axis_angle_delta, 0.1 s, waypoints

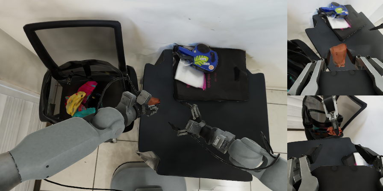R 428 -69 162, 54 65 -53, 84 -40 36, 100. L 477 15 135, 35 -54 -77, -55 -78 30, 49. Camera 345 87 894, 21 -3 -98, 1 -100 3

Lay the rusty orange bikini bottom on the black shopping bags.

right position: 0.3 0.6 -0.5; rotation: 0.29 0.32 -0.90 1.9
left position: -0.4 -1.1 -0.3; rotation: -0.68 0.64 -0.36 0.2; gripper: 4.7
